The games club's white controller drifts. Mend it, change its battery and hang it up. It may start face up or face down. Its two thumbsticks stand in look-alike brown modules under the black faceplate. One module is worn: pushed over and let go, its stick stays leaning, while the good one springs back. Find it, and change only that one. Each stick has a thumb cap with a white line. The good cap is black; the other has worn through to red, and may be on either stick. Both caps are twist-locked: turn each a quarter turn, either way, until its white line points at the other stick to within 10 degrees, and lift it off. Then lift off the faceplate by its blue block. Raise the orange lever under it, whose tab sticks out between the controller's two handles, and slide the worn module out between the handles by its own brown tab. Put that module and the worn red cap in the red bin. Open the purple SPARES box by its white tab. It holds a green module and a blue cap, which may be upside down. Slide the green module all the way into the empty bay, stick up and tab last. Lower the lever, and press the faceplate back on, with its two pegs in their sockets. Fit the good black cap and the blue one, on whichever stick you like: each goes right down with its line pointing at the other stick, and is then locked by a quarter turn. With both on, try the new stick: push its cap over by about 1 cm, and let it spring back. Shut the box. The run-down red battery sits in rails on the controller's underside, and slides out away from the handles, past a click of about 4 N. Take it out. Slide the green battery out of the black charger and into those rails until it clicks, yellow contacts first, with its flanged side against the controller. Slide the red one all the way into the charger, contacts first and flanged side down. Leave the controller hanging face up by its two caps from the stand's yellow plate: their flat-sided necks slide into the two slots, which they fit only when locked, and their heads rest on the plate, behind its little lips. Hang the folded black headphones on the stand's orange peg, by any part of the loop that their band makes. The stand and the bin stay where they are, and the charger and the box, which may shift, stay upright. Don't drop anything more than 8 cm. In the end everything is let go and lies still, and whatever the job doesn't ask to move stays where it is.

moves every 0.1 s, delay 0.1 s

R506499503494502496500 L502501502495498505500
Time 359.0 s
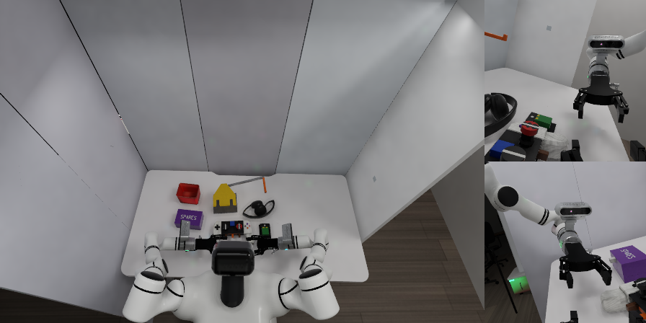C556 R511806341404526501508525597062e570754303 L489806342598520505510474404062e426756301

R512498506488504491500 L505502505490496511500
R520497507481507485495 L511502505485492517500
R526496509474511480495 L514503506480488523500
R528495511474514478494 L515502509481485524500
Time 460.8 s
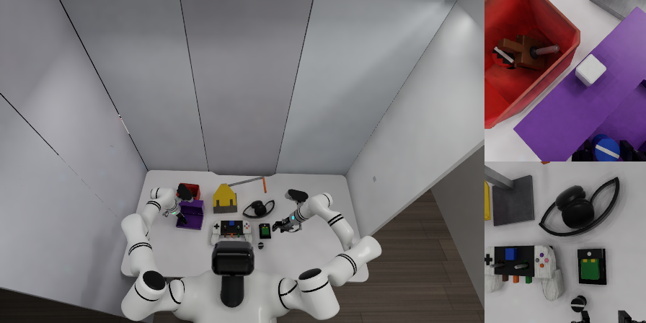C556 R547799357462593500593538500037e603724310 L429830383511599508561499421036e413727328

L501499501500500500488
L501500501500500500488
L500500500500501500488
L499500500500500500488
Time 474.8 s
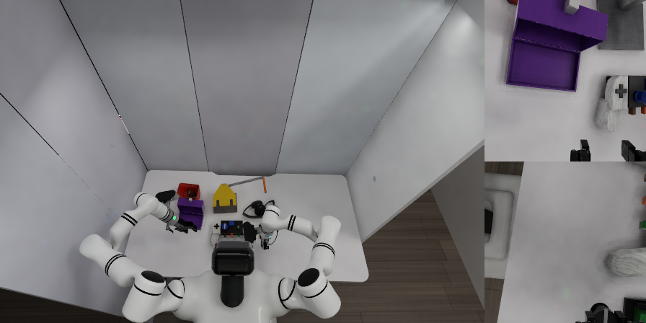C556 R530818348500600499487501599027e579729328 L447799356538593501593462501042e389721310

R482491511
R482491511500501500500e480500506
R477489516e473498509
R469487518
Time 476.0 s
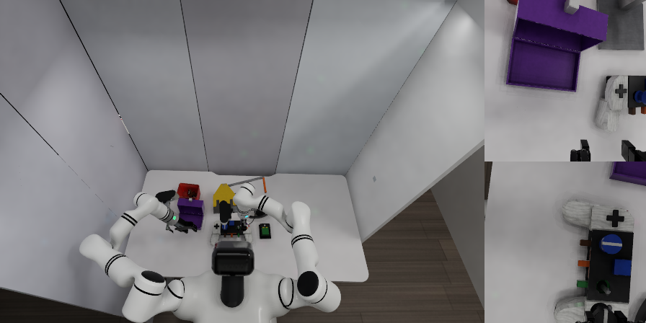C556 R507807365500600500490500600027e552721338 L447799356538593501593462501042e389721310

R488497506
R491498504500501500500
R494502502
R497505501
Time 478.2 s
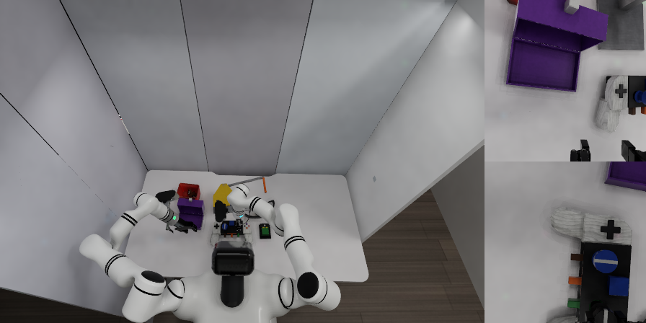C556 R501815368500600500491500600027e542722336 L447799356538593501593462501042e389721310

R500506500
R500507500
R500505500
R500502500e498496501
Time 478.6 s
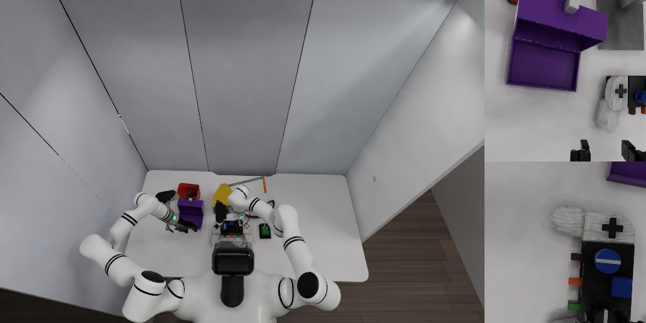C556 R501817368500600500491500600027e541723335 L447799356538593501593462501042e389721310

Re498496501
hold
hold
hold
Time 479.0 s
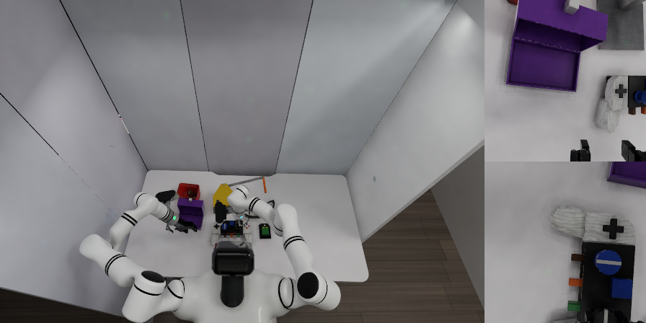C556 R501817368500600500490500600027e541722336 L447799356538593501593462501042e389721310

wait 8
R501501500500510500504
R501501500500520500500
R501501500500532500500
R501500500499542500500
R501500500500543500500
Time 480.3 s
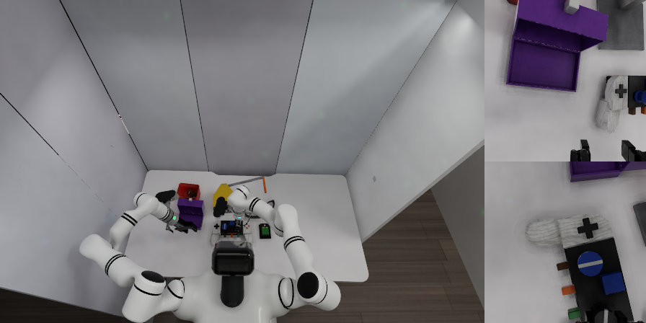C556 R501817368500600500529501596027e542722336 L447799356538593501593462501042e389721310

R501501499500543499500
R500501499500543500500
R501500499500544500500
R501500499500540500500
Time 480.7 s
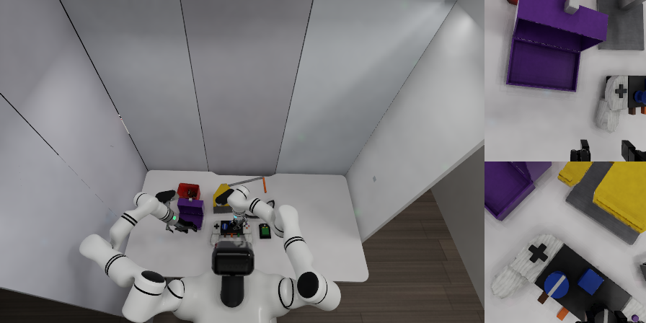C556 R501817368500600500578500563027e542723335 L447799356538593501593462501042e389721310

R500501499500537500500
R500501499500525500500
R500500499499514500500
R500500499499507500500
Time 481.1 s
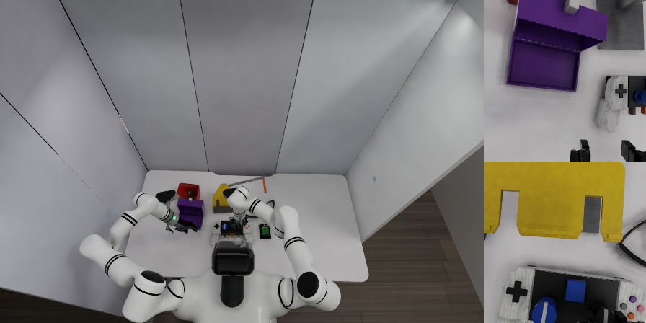C556 R502817368500600500599500513027e542724335 L447799356538593501593462501042e389721310

hold
R500500499500501500525
R500499499500500500525
R500499499500500500517
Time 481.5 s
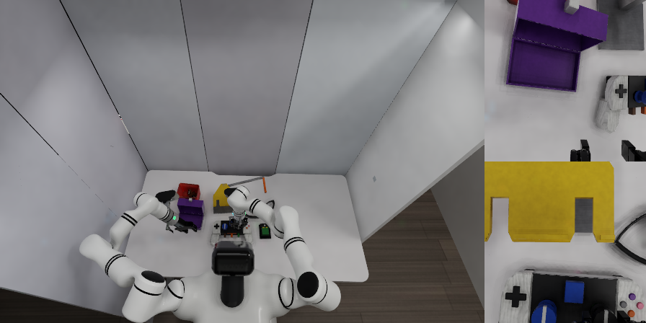C556 R502817368500600500600500509034e542724335 L447799356538593501593462501042e389721310

hold
hold
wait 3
R502500501500505500500
R503500501500509499500
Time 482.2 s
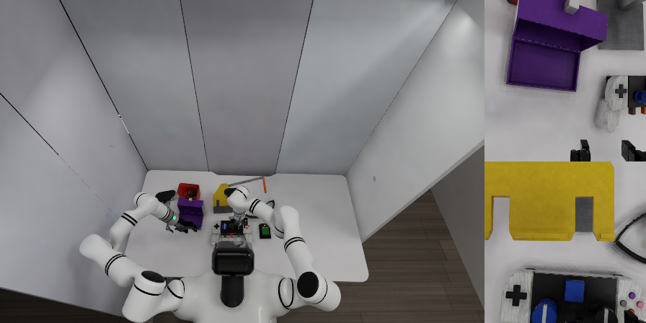C556 R502817368500600500600500507051e542725335 L447799356538593501593462501042e389721310

R506500500500506499500
R506500500
R507500500
R507500500
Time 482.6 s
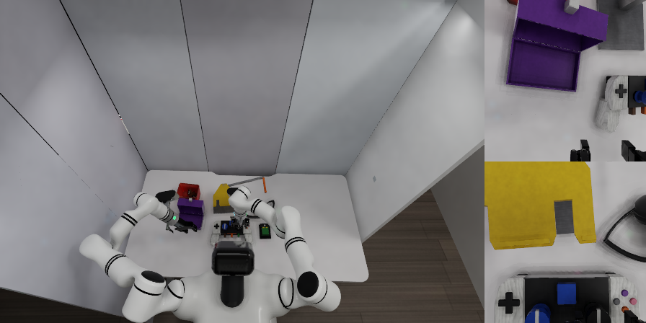C556 R504817368500600500600500501051e544725335 L447799356538593501593462501042e389721310

R506500500
R506500501
R507500501
R506500500
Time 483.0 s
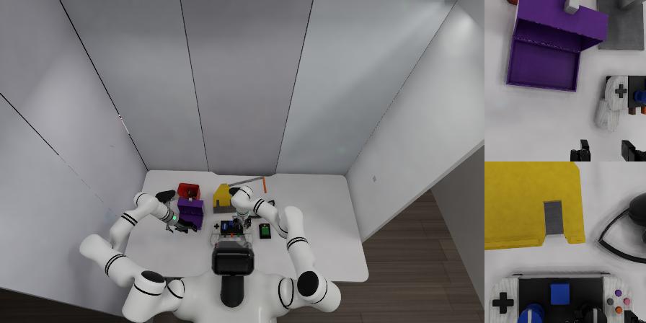C556 R506817368500600500600500501052e546725335 L447799356538593501593462501042e389721310

R505501500e504495503
R503501500e502495503
R501498502
R501499501
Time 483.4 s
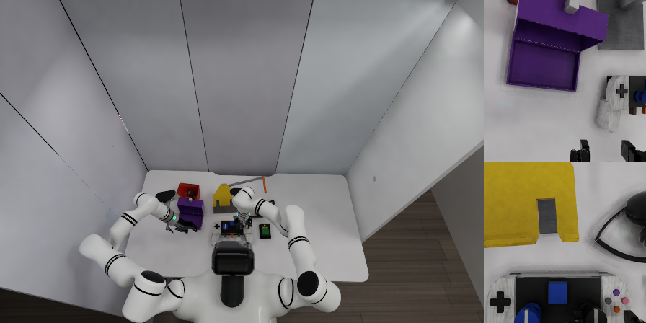C556 R507817368500600500600500501052e548724336 L447799356538593501593462501042e389721310

hold
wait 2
R496500501
R493500500
R491500499
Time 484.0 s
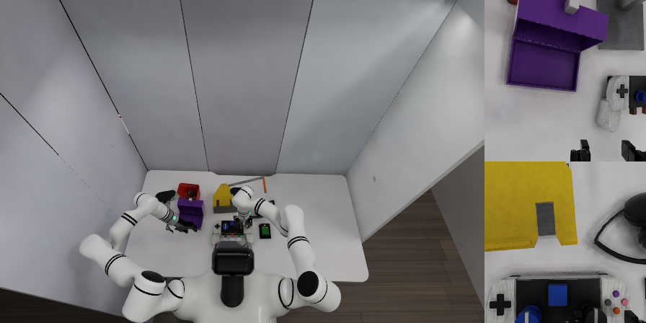C556 R507817368501600500600499500052e547724336 L447799356538593501593462501042e389721310

R491500499
R491500499
R490500498
R490500498
